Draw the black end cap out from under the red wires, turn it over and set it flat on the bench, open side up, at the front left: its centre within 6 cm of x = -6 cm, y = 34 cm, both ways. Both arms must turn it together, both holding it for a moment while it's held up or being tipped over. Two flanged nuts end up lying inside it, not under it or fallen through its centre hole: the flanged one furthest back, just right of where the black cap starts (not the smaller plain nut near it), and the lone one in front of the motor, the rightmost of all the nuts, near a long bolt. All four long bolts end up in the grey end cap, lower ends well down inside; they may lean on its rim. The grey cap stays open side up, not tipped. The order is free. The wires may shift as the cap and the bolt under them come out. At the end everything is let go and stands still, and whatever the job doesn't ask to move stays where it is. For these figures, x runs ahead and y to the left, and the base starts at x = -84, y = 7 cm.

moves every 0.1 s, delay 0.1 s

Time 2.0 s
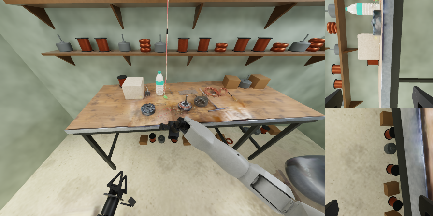C540 R509652362468588536502463593080e602630270 L446654294518501598500600499071e384603160 E500540

R380443508491430464494e395398618 L501497500
R376440508491426462500e378388613 L501498501e491496510
R377439508492426461500e369382604 L501498501e488495513
R379438508493426461500e360376593 L502498501
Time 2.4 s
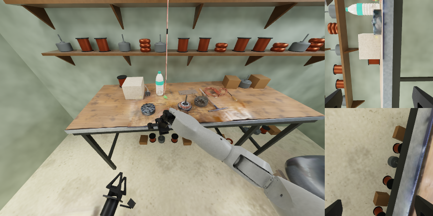C540 R490647363469593520467470589073e590620287 L446654293517501599499600499071e382601160 E500540

R385438508494429462500e358374580 L499496503
R391438509495432463500e355374566
R410443510497442467500e374388552 L501501498e491495511
R429448510499453472500e394404539 Le490495511
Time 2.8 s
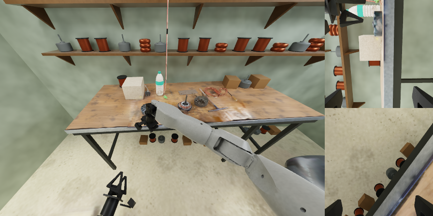C540 R470642363479598505433482572073e571606301 L446653294517501598499600500071e380600163 E500540

R446454510500463477500e415421528
R461461509501473483500e435438519 L498498502
R474470508502483489500e456457511
R485480505502492495500e476476505 L501501498
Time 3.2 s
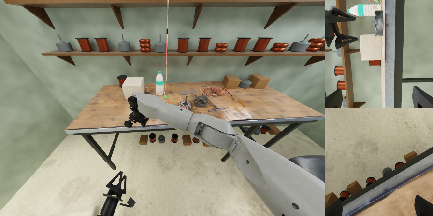C540 R457633364498600500411498546073e553589309 L445652294518500598499600500071e378599165 E500540

R494492501
R503502500
R504504501
R502502501
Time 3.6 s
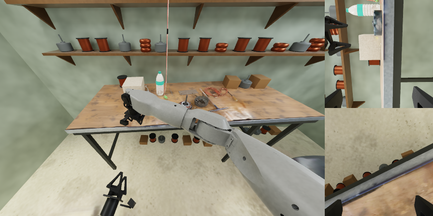C540 R453629365500600502409499542073e547584310 L446653294518501598499600499071e378599165 E500540

hold
hold
B505499500
B510498500
B514497500
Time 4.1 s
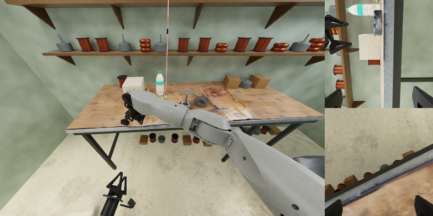C540 R454630365500600501409500542073e547584311 L446653294518501598499600499071e378599165 E500540

B518496500
B519496500
B520496500
B520496500
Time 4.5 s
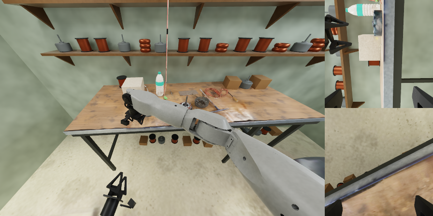C541 R455630361500600501409500542073e548584307 L447653290517501599499600499071e380599161 E500540

B520496500
B520496500
B519495500
B519495500
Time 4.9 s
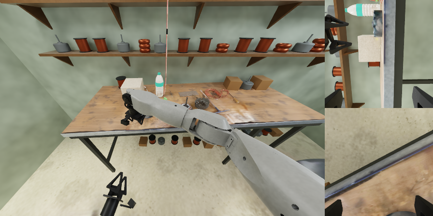C540 R458633365500600501409500541073e552587311 L450656293516501599499600499071e384602164 E500540

B519495500
B520496500
B520496500
B520496500
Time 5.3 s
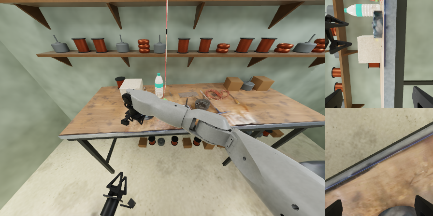C539 R455628368500600501410500543073e548582313 L447651297518501598499600499071e378598168 E500540

B520496500
B520496500
B520495500
B519495500
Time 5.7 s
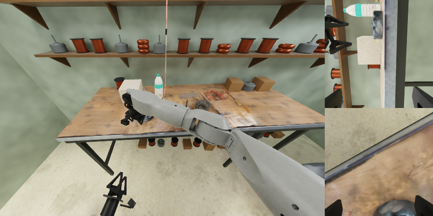C540 R460629362500600501409500542073e553583308 L452652291517501599499600499071e385598162 E500540

B519495500
B519496500
B520496500
B520496500
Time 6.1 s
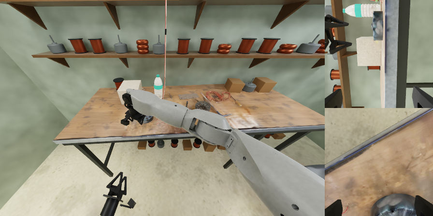C540 R458631365500600501410500543073e551586310 L449655293518501598499600499071e381601165 E500540

B520496500
B520495500
B520495500
B520495500
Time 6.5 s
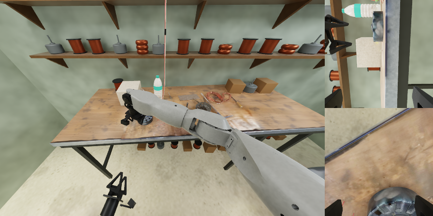C539 R457627369500600501409500542073e550582314 L448650297518501598499600499071e381597169 E500540

B520496500
B519496500
B519496500
B519496500
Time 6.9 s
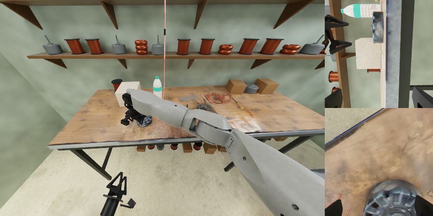C540 R456629361500600501409500542073e550583307 L449652290517501599499600499071e382598161 E500540

B520495500
B520495500
B520495500
B520496500
